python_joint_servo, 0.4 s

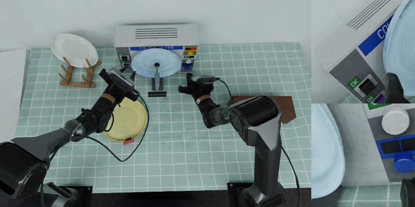R joints 24 124 -44 7 -59 14, 454 -124 50, 92 28 -29, 18 -93 -32, 0. L joints -29 94 -38 -10 -37 34, 402 99 181, 89 -38 -26, -46 -74 -49, 28. Camera 3 -5 858, 38 2 -92, 0 -100 -2
right.servo_j([0.411, 2.172, -0.775, 0.127, -1.037, 0.244])
right.gripper.move(0.000)
left.servo_j([-0.504, 1.637, -0.671, -0.173, -0.649, 0.596])
left.gripper.move(0.028)

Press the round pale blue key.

right.servo_j([0.397, 2.184, -0.829, 0.106, -1.001, 0.254])
left.servo_j([-0.523, 1.701, -0.671, -0.258, -0.791, 0.592])
